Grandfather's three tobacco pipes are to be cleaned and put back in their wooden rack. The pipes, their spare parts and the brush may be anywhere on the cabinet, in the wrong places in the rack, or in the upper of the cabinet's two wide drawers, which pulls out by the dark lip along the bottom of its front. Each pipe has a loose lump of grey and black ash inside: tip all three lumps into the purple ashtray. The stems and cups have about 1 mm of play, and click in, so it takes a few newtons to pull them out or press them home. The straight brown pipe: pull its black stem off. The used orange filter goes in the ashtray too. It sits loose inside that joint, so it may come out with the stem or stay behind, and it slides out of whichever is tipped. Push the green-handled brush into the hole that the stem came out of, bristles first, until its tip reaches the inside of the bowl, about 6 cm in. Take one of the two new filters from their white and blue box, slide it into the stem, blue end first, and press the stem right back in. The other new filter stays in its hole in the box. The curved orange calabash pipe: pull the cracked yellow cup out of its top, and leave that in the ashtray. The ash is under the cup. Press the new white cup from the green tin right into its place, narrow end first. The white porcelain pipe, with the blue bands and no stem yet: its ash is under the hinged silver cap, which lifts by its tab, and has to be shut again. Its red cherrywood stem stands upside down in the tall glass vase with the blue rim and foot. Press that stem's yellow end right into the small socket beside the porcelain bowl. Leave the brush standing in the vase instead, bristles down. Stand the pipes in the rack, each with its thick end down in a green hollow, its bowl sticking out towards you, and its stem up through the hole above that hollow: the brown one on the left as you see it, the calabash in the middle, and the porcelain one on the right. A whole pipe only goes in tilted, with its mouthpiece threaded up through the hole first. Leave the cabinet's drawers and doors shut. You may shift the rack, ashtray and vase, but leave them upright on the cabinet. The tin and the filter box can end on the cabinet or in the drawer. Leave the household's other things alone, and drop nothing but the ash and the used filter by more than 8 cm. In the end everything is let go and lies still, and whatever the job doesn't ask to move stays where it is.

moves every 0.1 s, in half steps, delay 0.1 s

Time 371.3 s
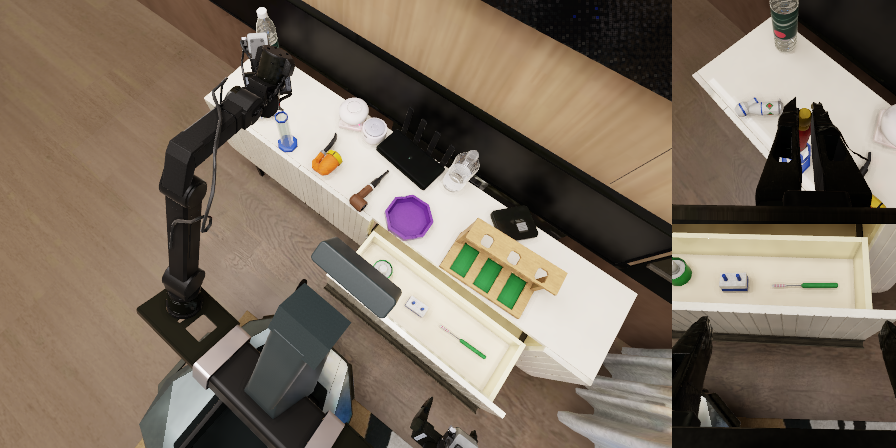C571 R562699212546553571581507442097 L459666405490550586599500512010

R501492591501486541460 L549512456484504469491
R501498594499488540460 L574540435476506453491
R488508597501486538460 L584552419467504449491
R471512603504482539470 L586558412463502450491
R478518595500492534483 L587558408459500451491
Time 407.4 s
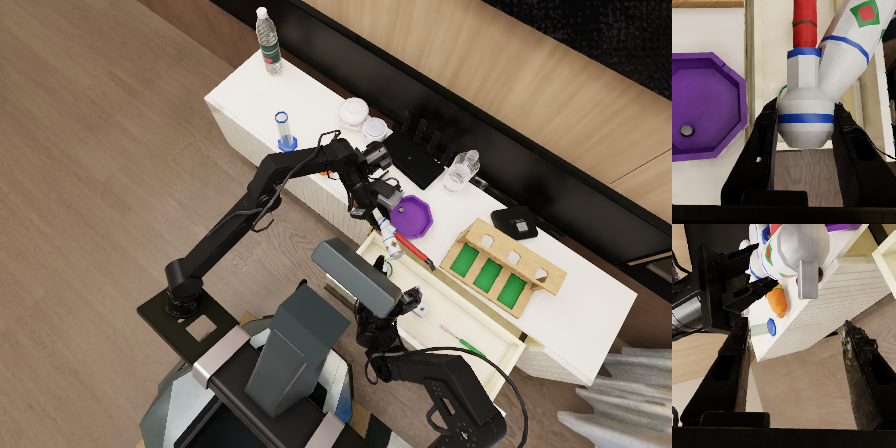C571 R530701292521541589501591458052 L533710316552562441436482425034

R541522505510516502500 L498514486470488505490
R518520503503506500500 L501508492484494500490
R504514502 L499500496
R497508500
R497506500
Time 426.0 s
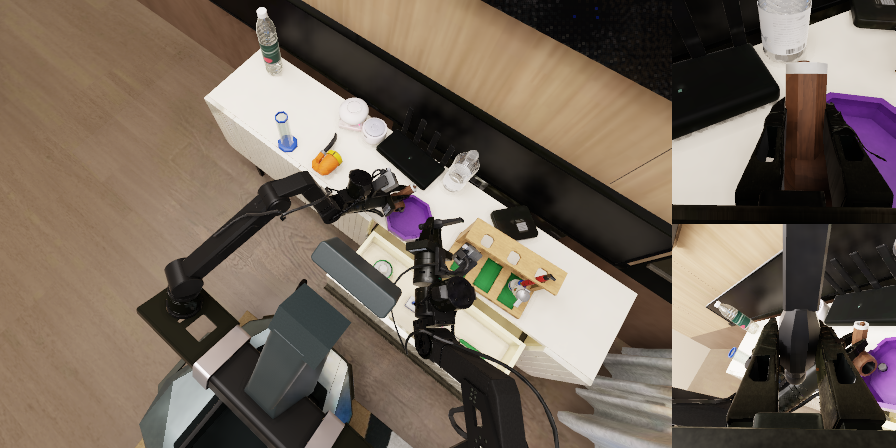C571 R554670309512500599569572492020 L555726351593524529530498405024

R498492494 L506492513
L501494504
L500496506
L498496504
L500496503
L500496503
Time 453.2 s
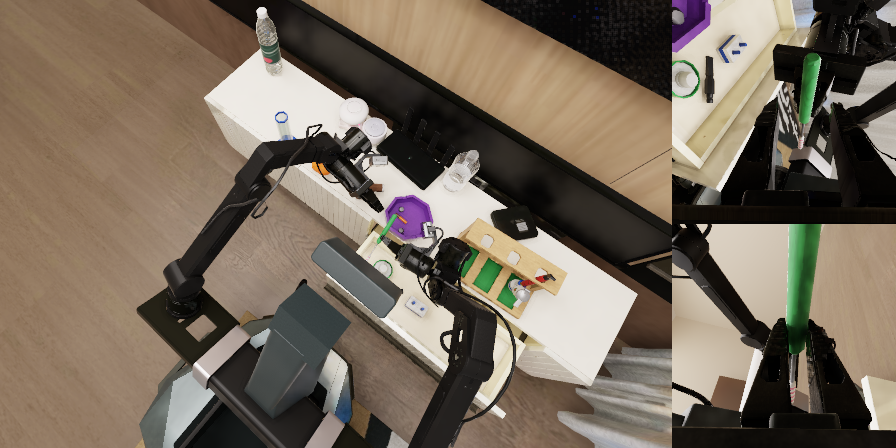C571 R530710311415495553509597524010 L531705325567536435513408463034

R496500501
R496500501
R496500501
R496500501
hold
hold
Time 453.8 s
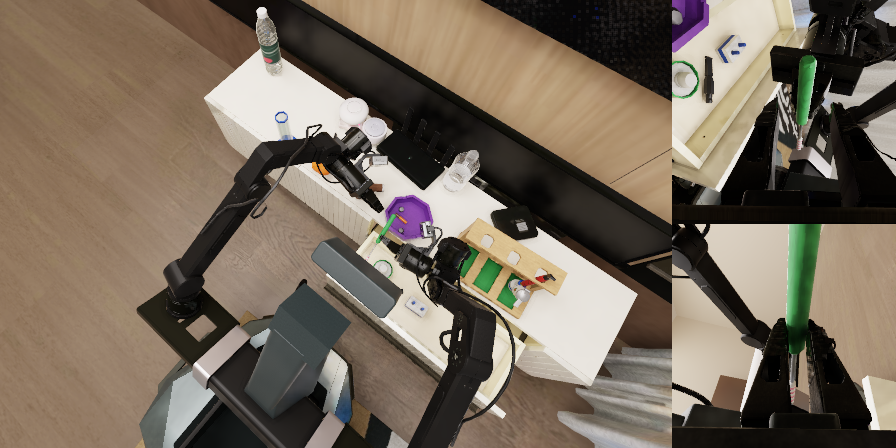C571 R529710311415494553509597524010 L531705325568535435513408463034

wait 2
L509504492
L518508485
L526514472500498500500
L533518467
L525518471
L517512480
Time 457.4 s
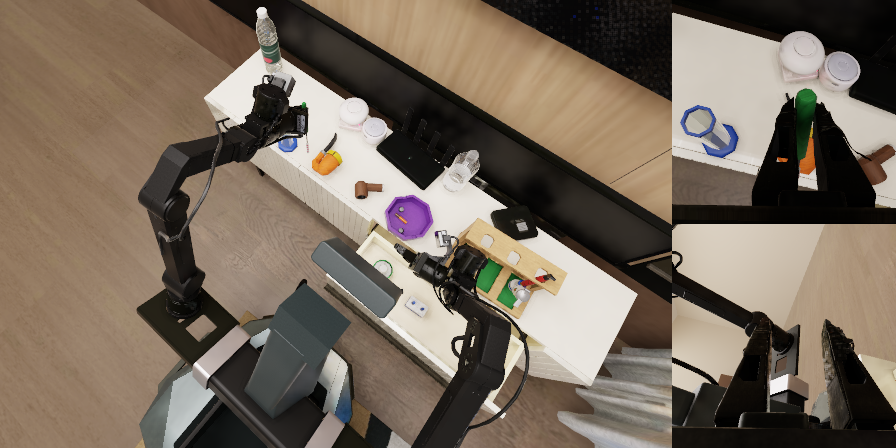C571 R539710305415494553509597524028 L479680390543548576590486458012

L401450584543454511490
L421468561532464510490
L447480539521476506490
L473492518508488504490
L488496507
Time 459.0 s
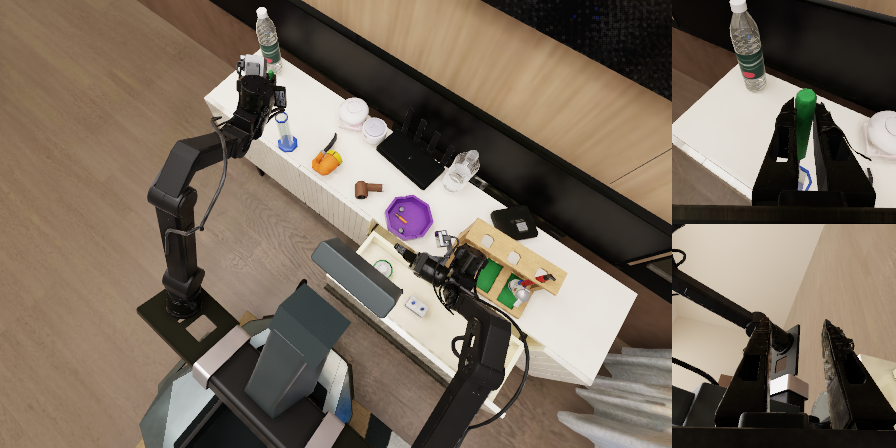C571 R539710305415494553509597524028 L460671406514526596599500486012

L503554497
L502588499
L502606499494500502490
L502604499
L503588497
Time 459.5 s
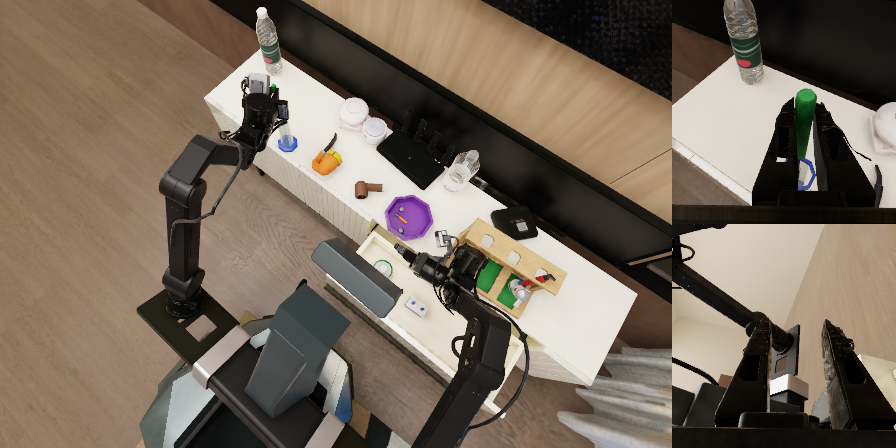C571 R539710305415494553509597524028 L460685406514524596599499486012

L502580496
L502576496
L503576497
L503560497
L503544497
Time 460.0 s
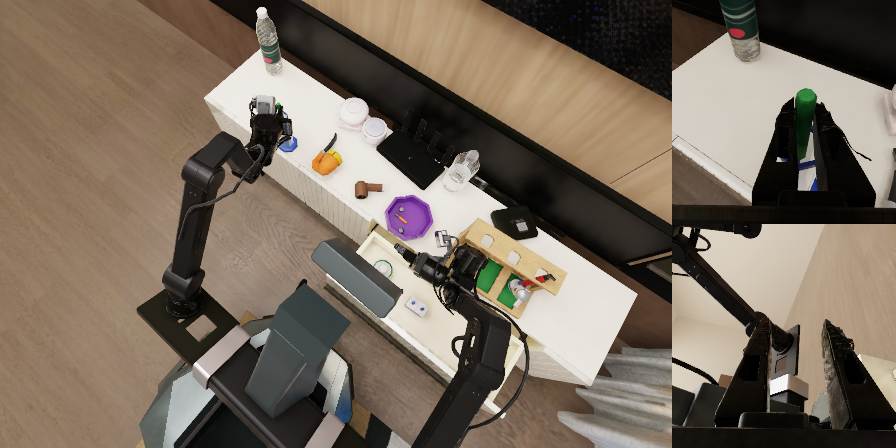C571 R539710305415494553509597524028 L460703406514524596599499486012

L503518497
L503504497
L503500497502500499516
L503500497502500499516
L505500496499502498512
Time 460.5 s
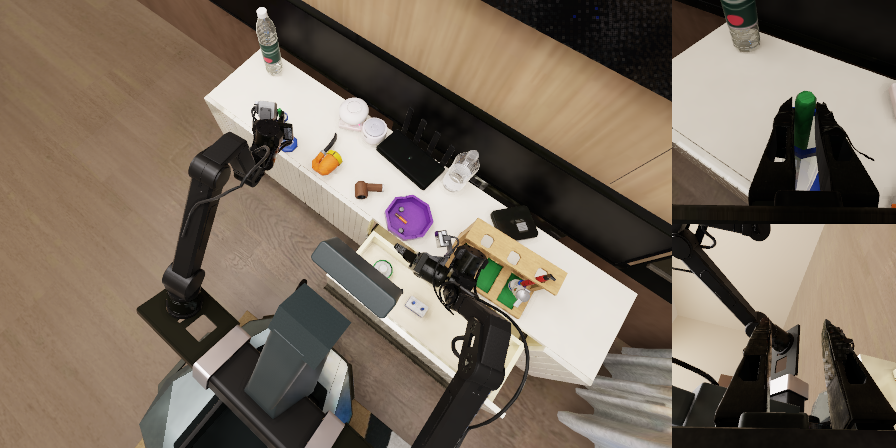C571 R539710305415494553509597524028 L460707406514524596599499486020

L503500497
L502504499
hold
hold
R508518488494506487500 L498484476
R515536474487514472500 L494466453
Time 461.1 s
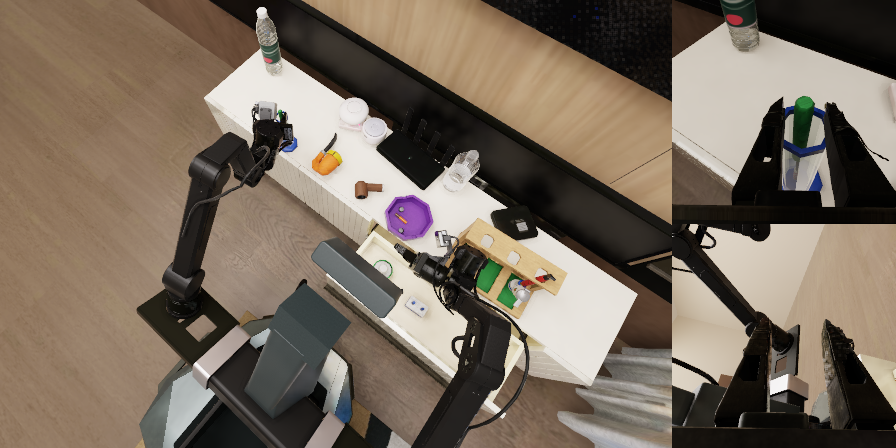C571 R539711305416496554511596524028 L460707406514525596599499486026

R526550457475520461500 L494462453
R533554446473524452500 L496470467
R535552442472526448500 L497490484
R533550443473526447500 L498500494
R532548445476526447500
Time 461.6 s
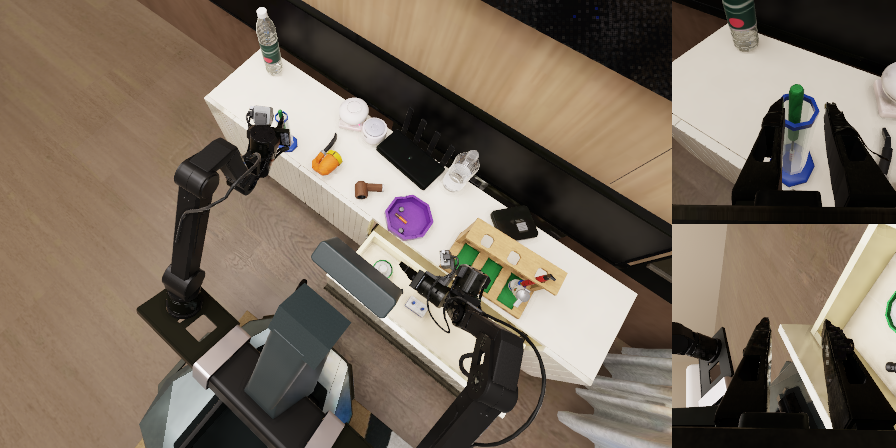C571 R546727294435540565551586498028 L460701398515525596599498485026

R528550443476526450500
R525552442474526451500
R522554442473524449500
R521558441473524449500
R518562440473524449500
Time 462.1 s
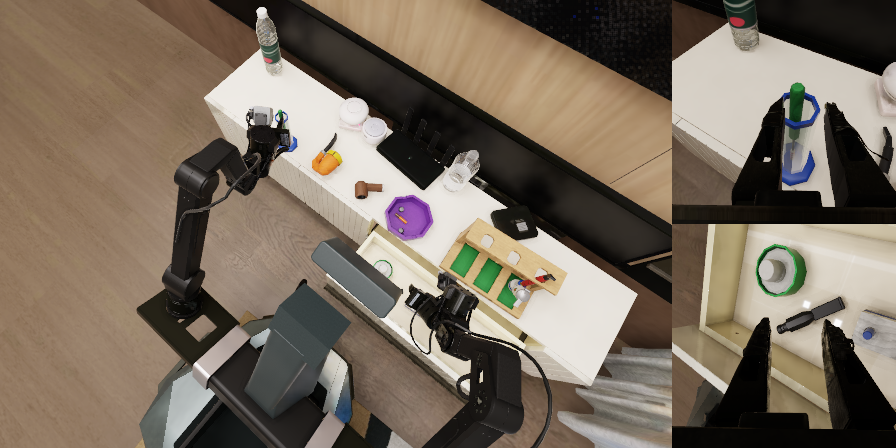C571 R557741281482577561580548464028 L459701398515525596599498485026

R518564440472522451500
R515568440470522452500
R507558452476516465500
R497546466483508477500
R495526481491504489500
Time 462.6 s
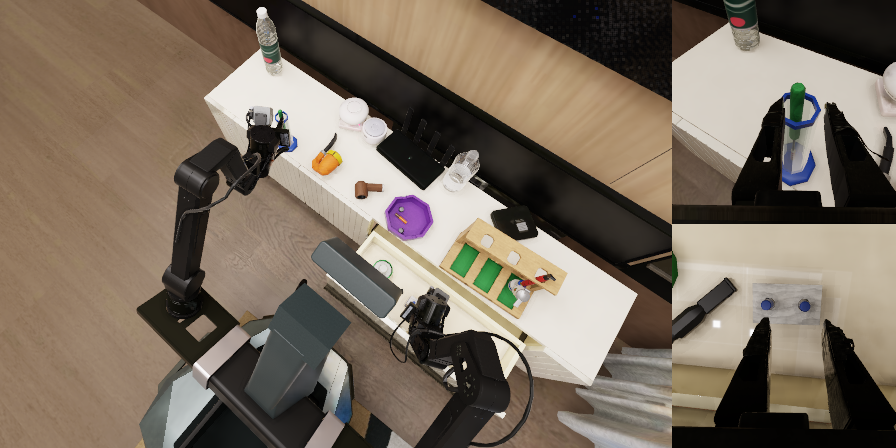C571 R565753268527586543581504441028 L459701398515525596599498485026

R491514492
R493506498
R496504498
R496504498
R496504498
R497502500
hold
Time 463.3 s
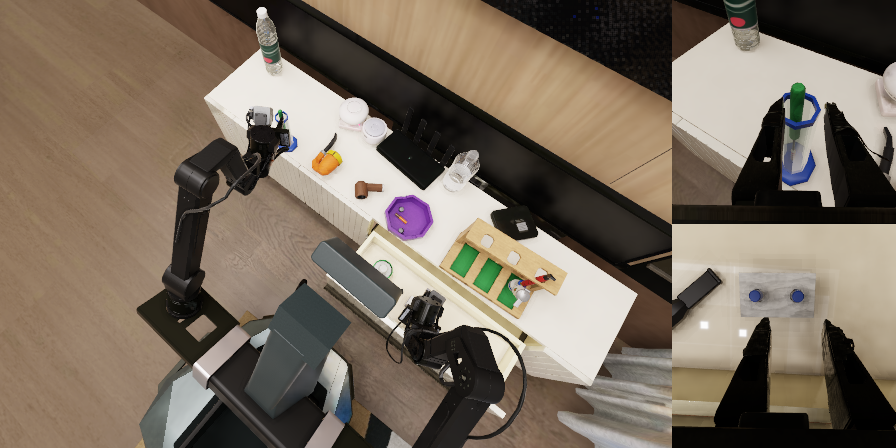C571 R564756267530586541580500440028 L459701398515525596599498485026

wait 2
R505514506
R513528512
R516538516
R519542513
R516542513
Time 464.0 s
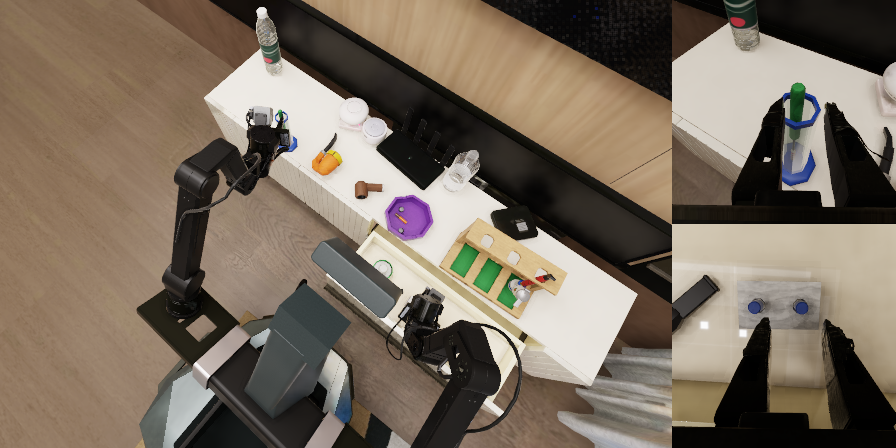C571 R565760269529586541581501441028 L459701398515525596599498485026

R516542513
R512528508
R507514502
R503502500501500502472
R504498502501500502472
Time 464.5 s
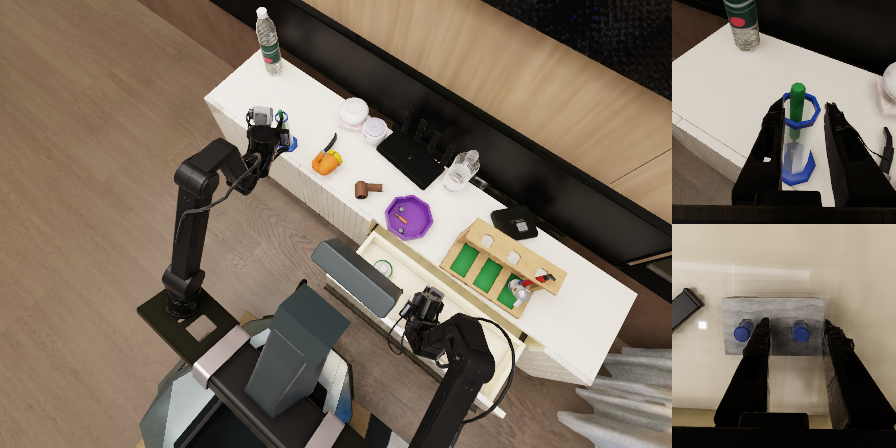C571 R567767271529587540580500441022 L459701398515525596599498485026

R506498500500500500485
R506500500500500500493
R504500502500500500493
R503500500500500500493
R502478499
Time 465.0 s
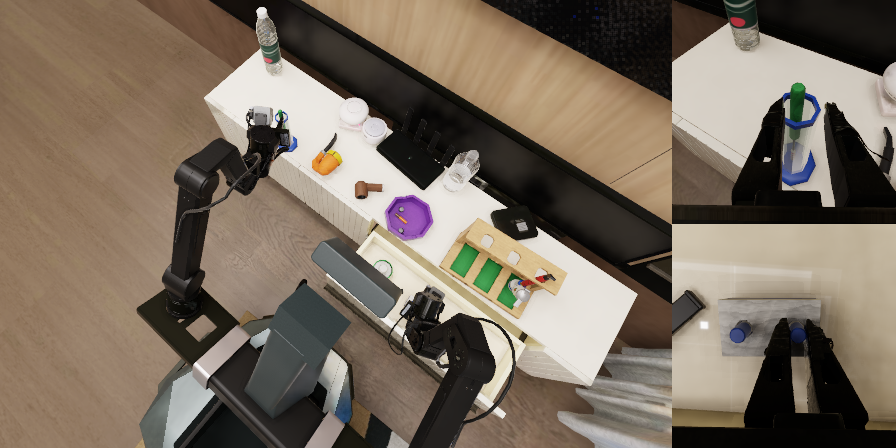C571 R567767271529587540581501441008 L459701398515525596599498485026

R499458498
R498440501
R500432503
R497454505
R498476507
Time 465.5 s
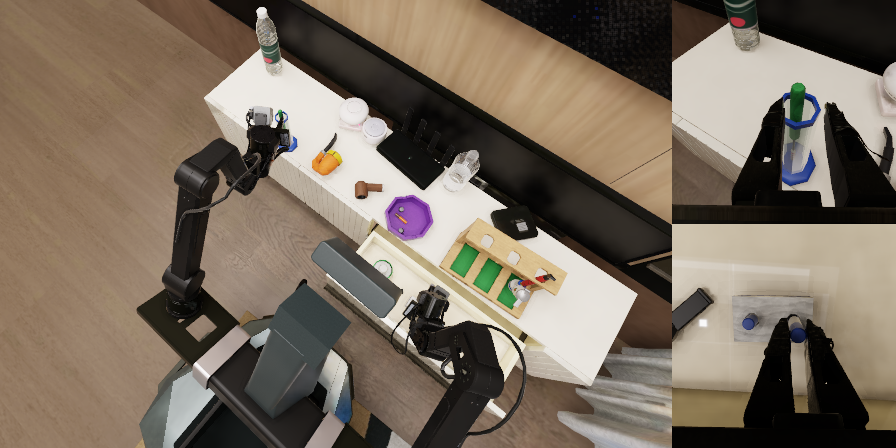C571 R568758270529587540580500441008 L459701398515525596599498485026

R496492501
R494498500
R496498501
R496498501
hold
hold
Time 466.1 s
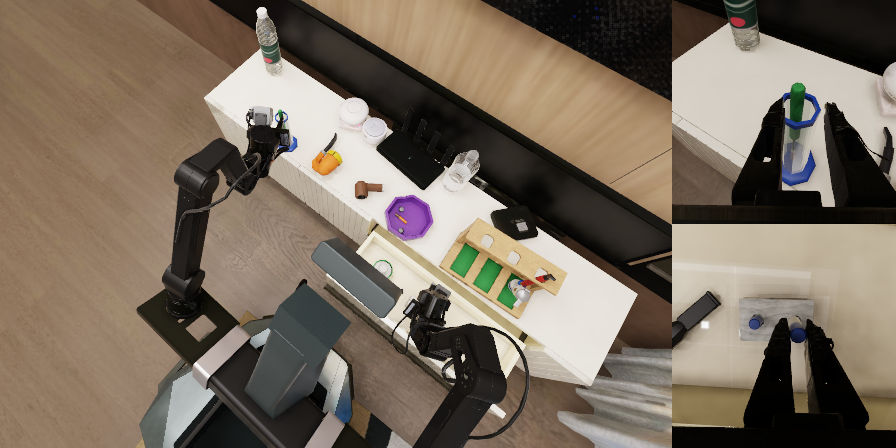C571 R568756271529587541581501441008 L459701398515525596599498485026

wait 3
R500482500 L523506478498510504500
R501464502 L548510457495522510500
R496452514505502503493 L576518428492538515500
R491448523508504506493 L590516411493546516500
R477444541510508515493 L593518403493550516500
R465442555514512522493 L591518400493552516500
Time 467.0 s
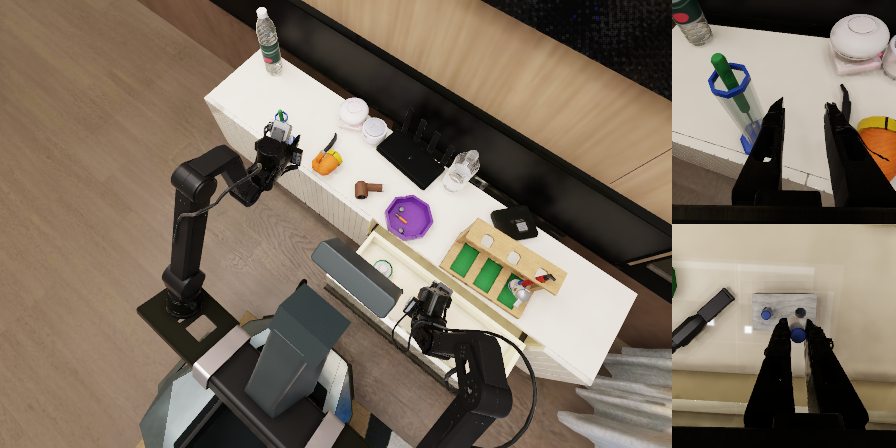C571 R566749272526588540579504438008 L474705384535532588591510460026

R457436570518512527493 L587516398496554514500
R453434574517512530493 L585516397499556514500
R448434575516512531493 L583518393502558514500
R447436574516512531493 L580516390502558512500
R447438574516512531493 L579514389505558509500
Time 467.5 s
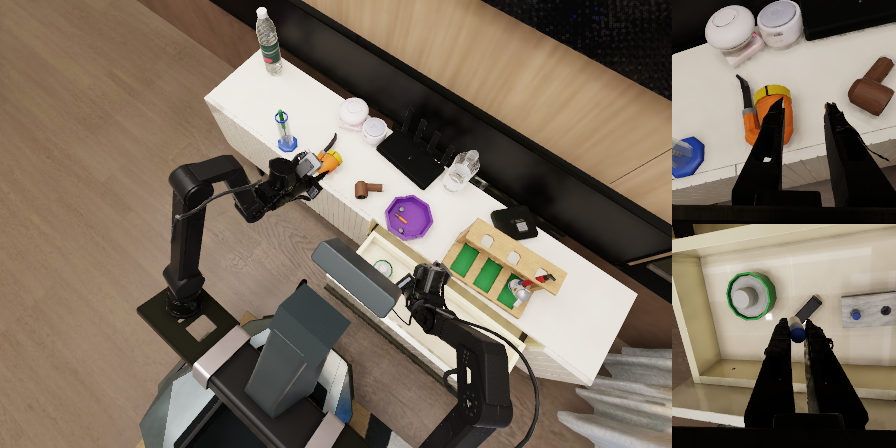C571 R555735286510588547565530430008 L496708359568539562559522422026

R448440572516512531493 L579512389509560508500
R448440572516514531493 L575514387511560507500
R446444569515514530493 L571514385511558504500
R444444570515512530493 L567512384513554500500
R444444570516512531493 L565512382516554500500
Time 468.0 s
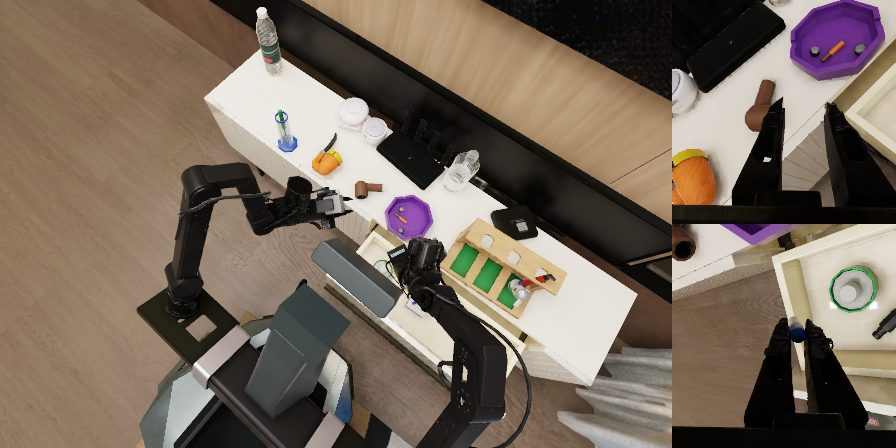C571 R543720303494581558543555428008 L514711331588540526512534407026

R457458555512508524493 L550512408513540500500
R468474537507504515493 L535506436507524499500
R481494518501502507493 L517502467503512500500
R491502508 L505500488
R497506503
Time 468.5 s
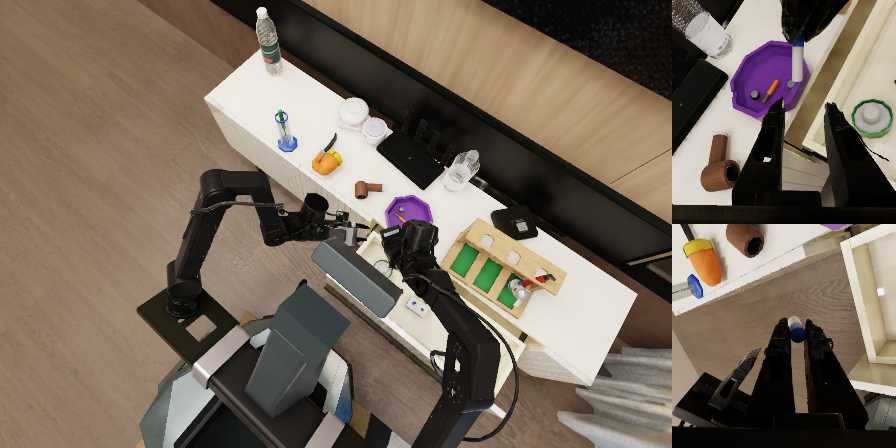C571 R536711313486575565529565430008 L523713314592539506488542410026

R497504503
R497504503
R498504501
hold
hold
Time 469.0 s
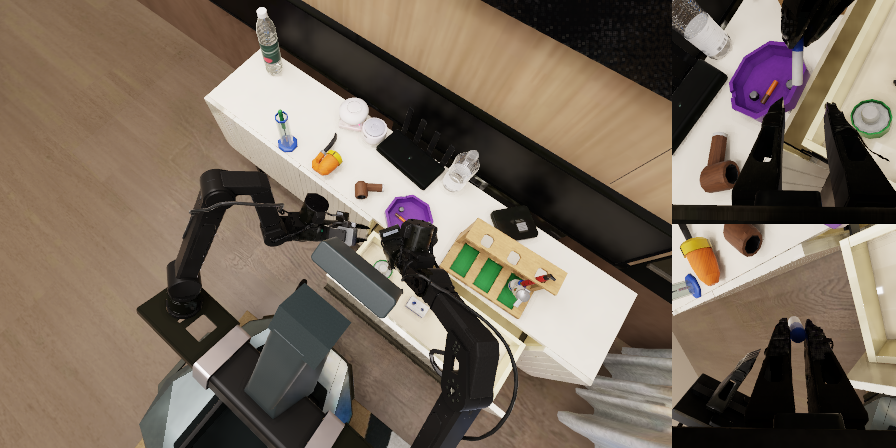C571 R535712313486576564529565430008 L523713314592539506488542410026

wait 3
L513504502
L527510504499500498500
L541516505
L548522504497500500500
L539516503
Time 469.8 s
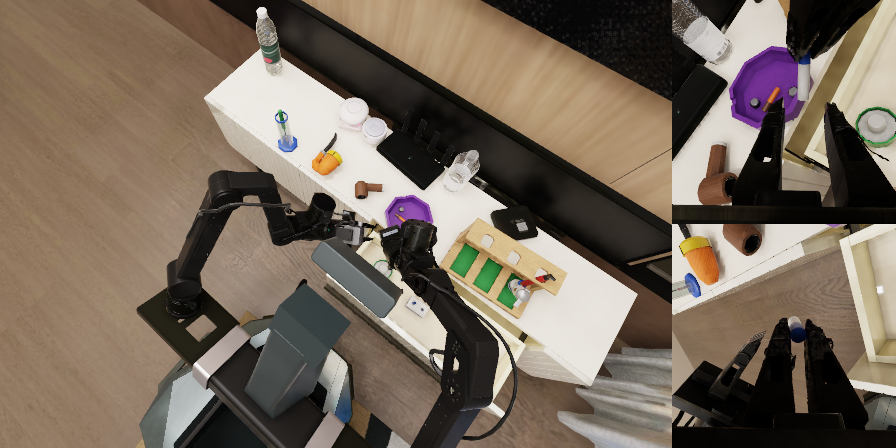C571 R535712313486576564529565430008 L529715315592538506488542410026

L528510502
L514506501499500498474
L506500500499500498474
L501502502500500500487
L501500502500500500493
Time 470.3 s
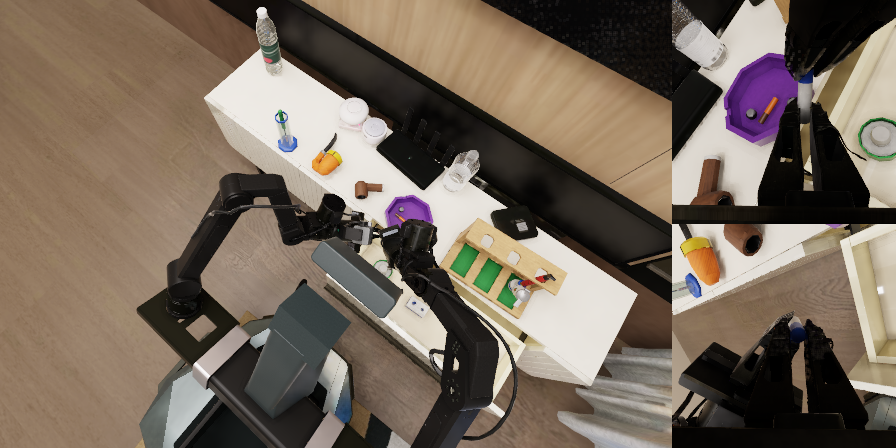C571 R535712313486575564529565430008 L533717315593538505488541410008

L501500502499500498493
L500500500499500498493
R500500500500500500520
R500498500501498502520
R502496499500500500515
R503496495
R506478479
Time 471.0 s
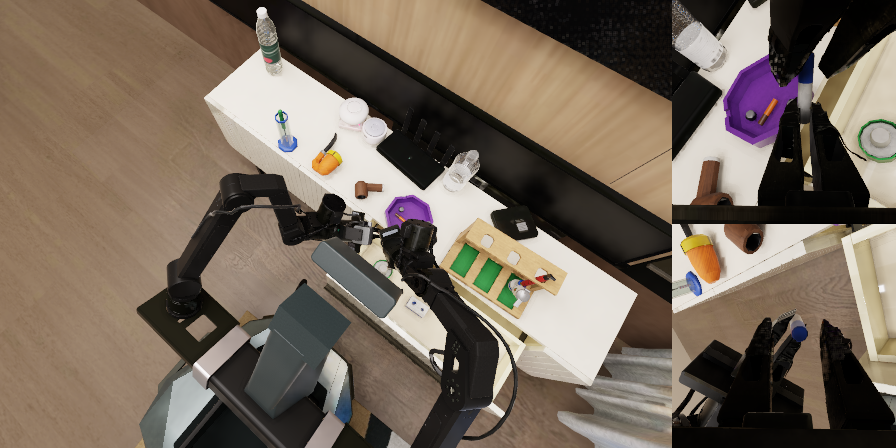C571 R535712313485575564529565430026 L533717315593537504488541410008

R510458465
R511450460
R512454461500500500500
R514500457483502501516
R515542453467502504516
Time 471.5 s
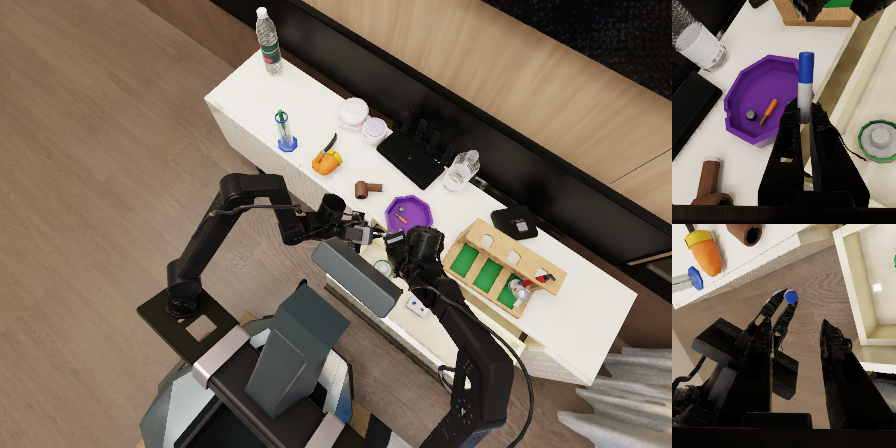C571 R537706305485577562529563428030 L534716315593537504488541410008

R516588450455502506509
R518616453450506508500
R515634456448506510500
R513640460451508510500
R513642463455510509500
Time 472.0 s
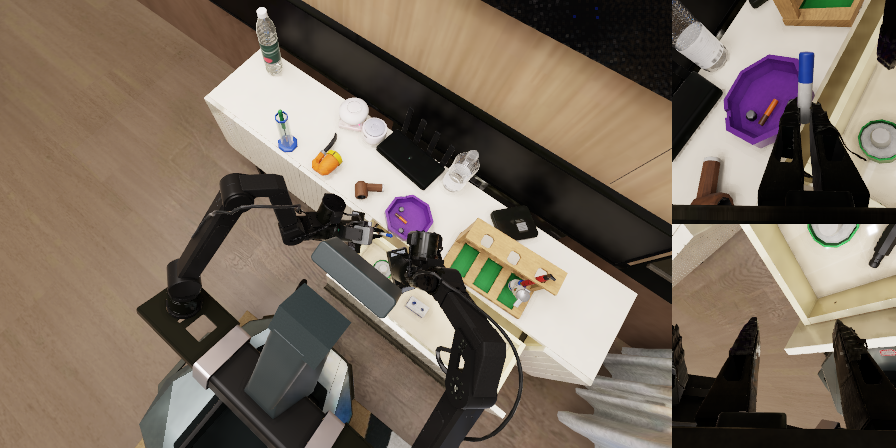C571 R539726294480593532522536409042 L534717315593537504488541410008

R512642461457510510500
R512642458458512509500
R514642457461512507500
R507614462470508505500
R505584469477506504500
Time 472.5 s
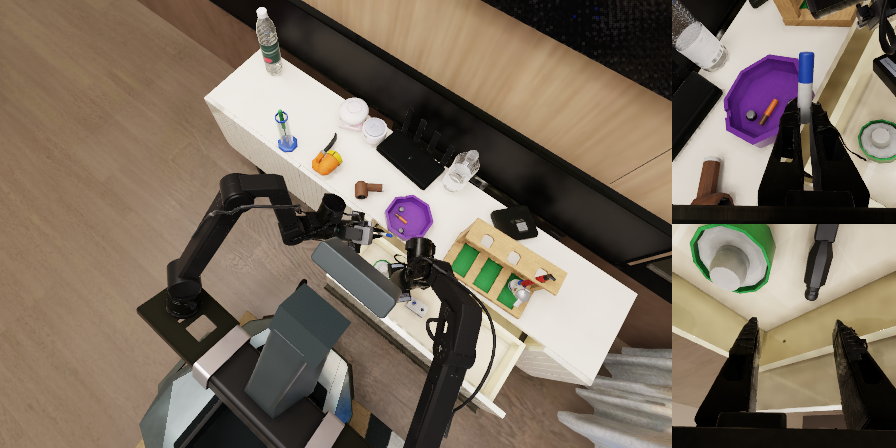C571 R542756286475597505512508401042 L534717315593537504488541410008

R501542483488504502500
R503516495
R502504499
hold
hold
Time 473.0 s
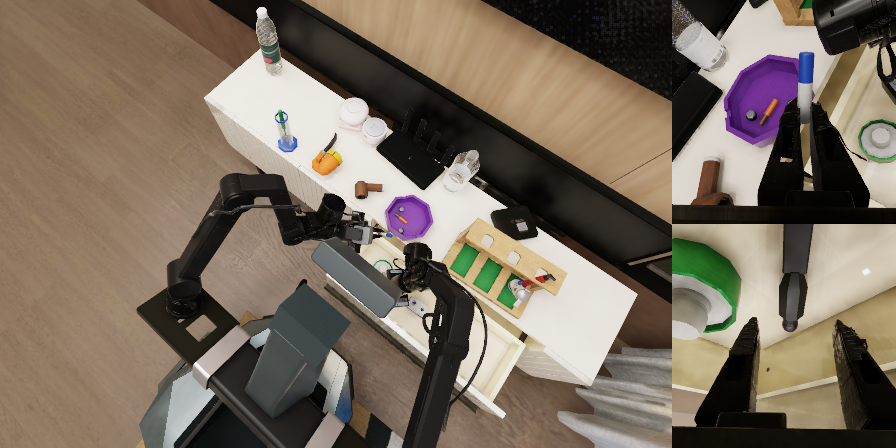C571 R542763283474596498510501400042 L534717315593537504488541410008

hold
R491514502
R481528505500502503500
R474546501
R471560496495498504500
R475552495
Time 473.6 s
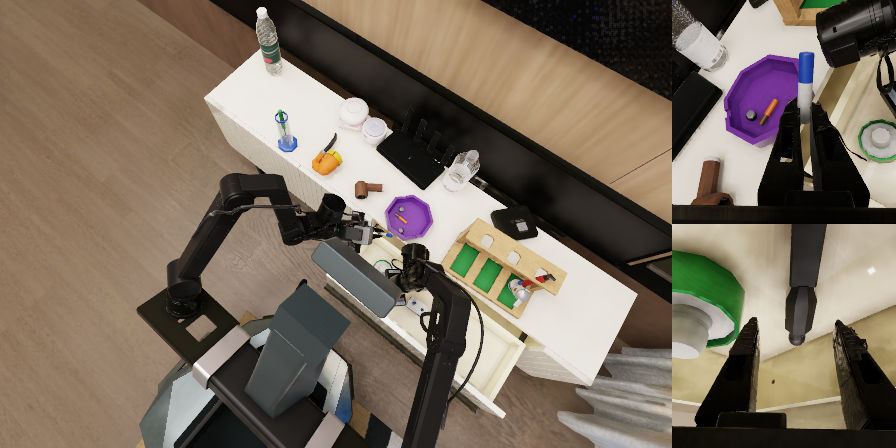C571 R541768284473596499508501400042 L534717315593537504488541410008

R481540496
R489522496498498501460
R493508501500498500460
R496502501500500500473
R494502500500500500482
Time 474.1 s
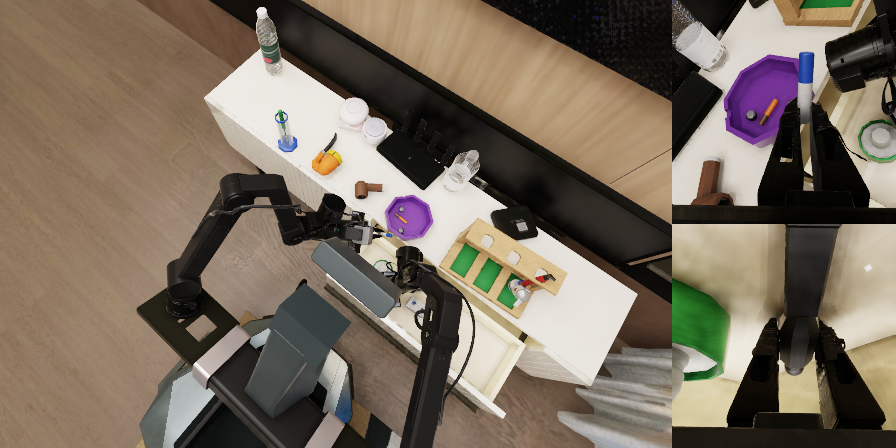C571 R538775283472596497508499400020 L534717315593537504488541410008

R494502500500498500481
R496502501500498500481
R496502498
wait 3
R500476497 L498494504515502506493
R499452496 L496488508532504510493
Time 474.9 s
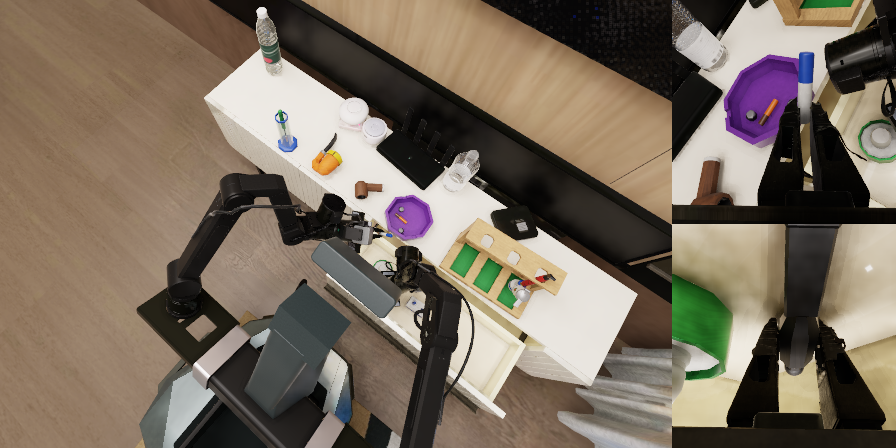C571 R538775284472596497508499400020 L533717315592538505487542410008

R501420504500504503490 L495482512546506514493
R504396517504510505490 L495474510554510515493
R507394533504526515490 L492476509557510518493
R509400545502542521490 L492478509557510518493
R513408549502548524490 L495478510557512518493
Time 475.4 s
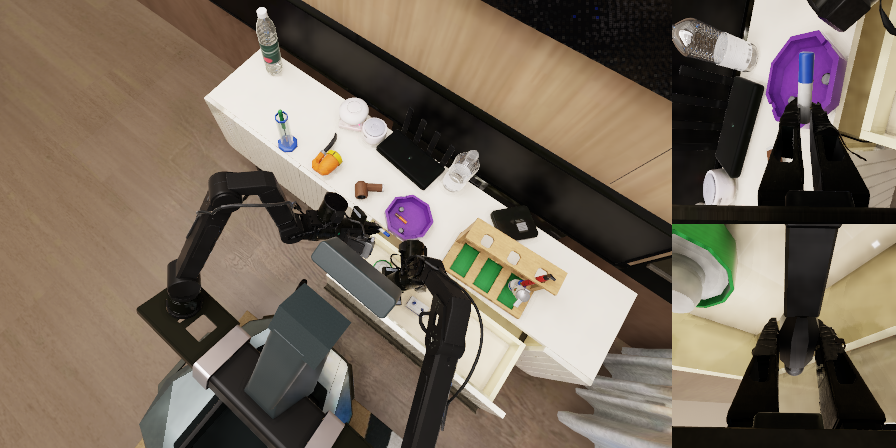C571 R536758285464593497497496400020 L531714319587546517473575439008

R513414547501548526490 L494478508557512518493
R513414547502548524490 L492478509557510518493
R513414547502548524490 L491480508555510519493
R512412545501548526490 L491480508557510518493
R512412545502548524490 L492478509557510518493
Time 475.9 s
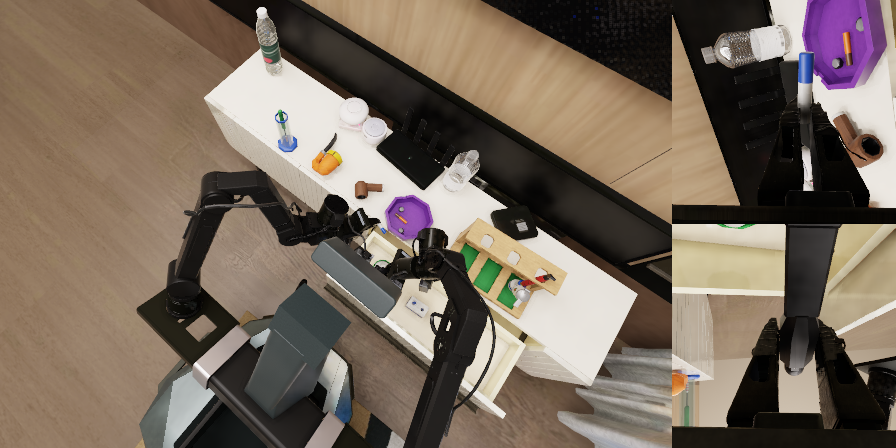C571 R535739294445583513457485411020 L529709322582547534454588489008

R510412543502548524490 L495486504551510517493
R509410542503548526490 L499492498547510515493
R509428532504536520490 L504502489528504508493
R508444522505522512490 L509514479507500502493
R506466510504512505490 L507512484
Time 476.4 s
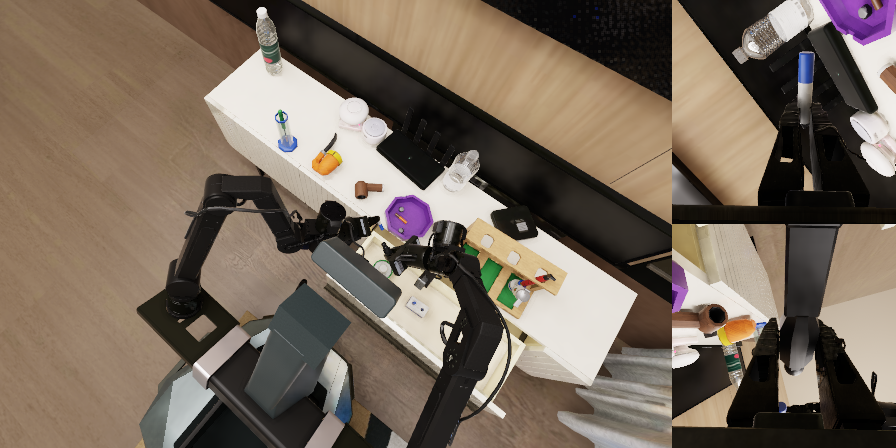C571 R535723304438571534432472433020 L529706323579541545445580524008

R505482503 L502504493
R504490499
R504492499
R506490500
R506490500
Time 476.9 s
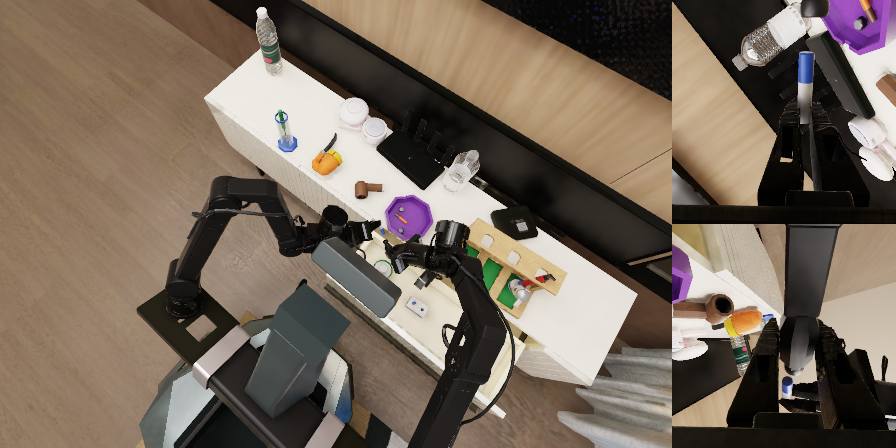C571 R536721305438570536430472435020 L530708321579541545445580524008

R504492502
R501496502
hold
hold
L502502496
L502506490
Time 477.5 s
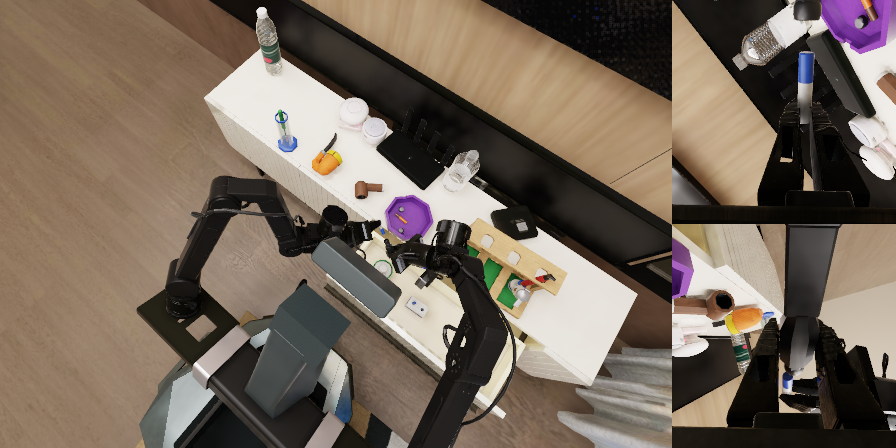C571 R536720305439570537429473435020 L530707321579541545445580524008

L503508485
L503512485
L503512485
L502508493
L500504497
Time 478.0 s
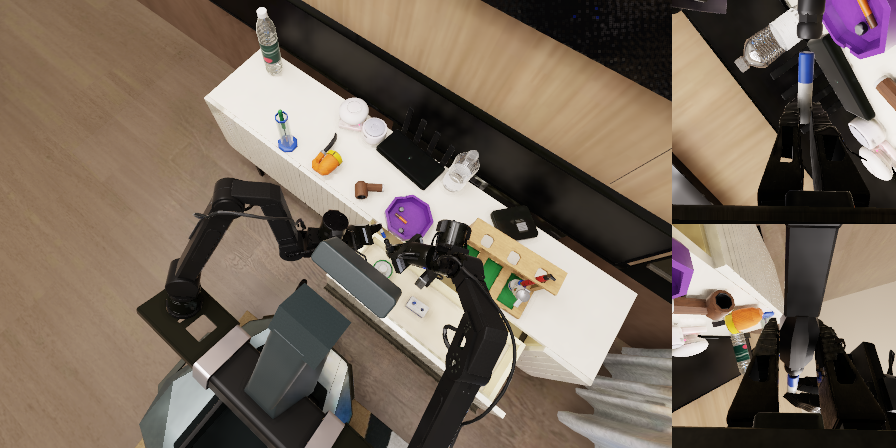C571 R536720305439570537429473435020 L530708319579541545445580524008

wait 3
L500504500
hold
L503504497
L506506495
L506506492
L508506491
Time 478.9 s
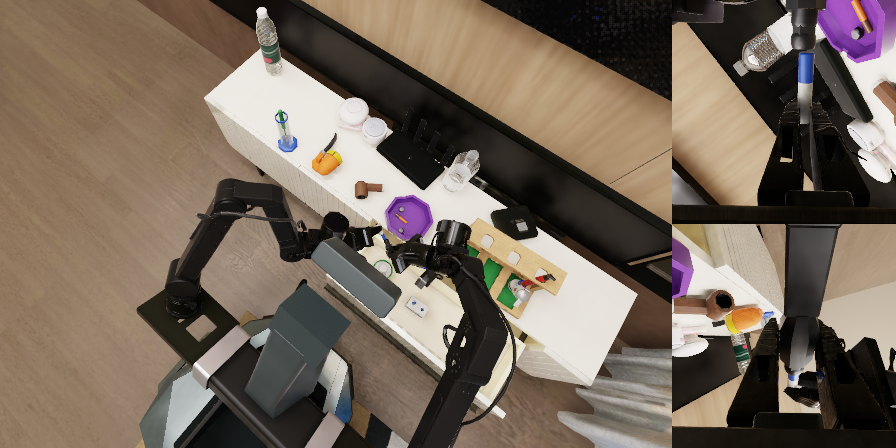C571 R536720305439570537429473435020 L530709318579541545445580524008

L506502492
L505502493
L503502495
L503502495
L503502495
L503502495
L503502495
L502502496
L502500496
L502500496
hold
